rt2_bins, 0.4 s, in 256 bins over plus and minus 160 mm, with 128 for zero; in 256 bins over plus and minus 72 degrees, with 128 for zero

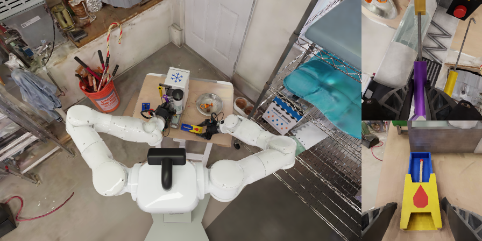R 386 -145 16, 16 72 -68, 97 -24 -2, 60. L 467 38 210, 91 -24 -33, 11 93 -36, 16. Camera -152 -43 1199, 45 0 -89, 2 -100 0

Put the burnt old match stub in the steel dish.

0 128 128 128 128 128 128 68 103 129 117 87 175 143 255
